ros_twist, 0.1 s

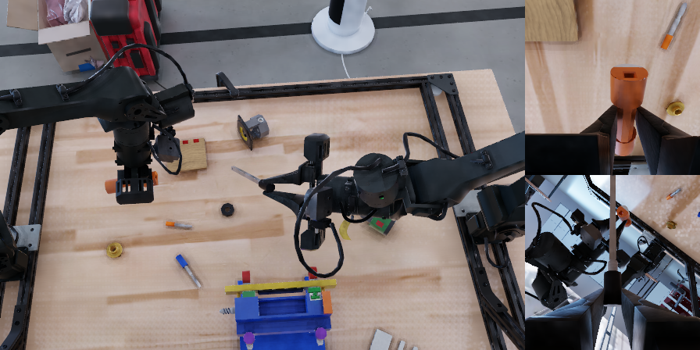R 41 -41 213, 30 92 -25, -78 8 -62, 16. L 132 209 99, -9 18 -98, -99 -8 8, 16. Camera -271 -10 904, 44 -3 -90, -8 -100 -1

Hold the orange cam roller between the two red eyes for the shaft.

right_twist: {linear: {x: 0.000, y: 0.000, z: 0.000}, angular: {x: 0.00, y: 0.00, z: 0.00}}
right_gripper: {position: 0.000}
left_twist: {linear: {x: -0.059, y: -0.110, z: 0.077}, angular: {x: -0.32, y: 0.11, z: -1.27}}
left_gripper: {position: 0.000}
